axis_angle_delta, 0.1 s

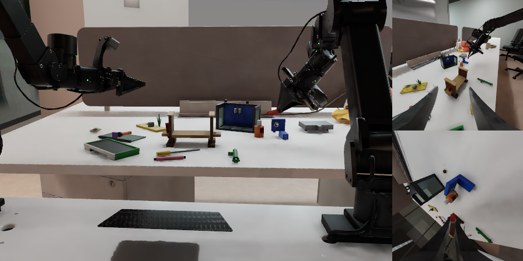R 523 -249 95, 32 51 -80, -78 -34 -53, 8. L 387 133 179, 57 -81 -12, -82 -57 -1, 59. Camera -474 -85 264, 97 8 -23, 8 -100 0

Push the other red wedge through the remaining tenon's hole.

right position: -0.8 2.9 0.7; rotation: -0.10 -0.55 0.83 31.7; gripper: 0.0
left position: 0.0 0.0 0.0; rotation: -0.12 0.26 0.96 0.1; gripper: 6.0
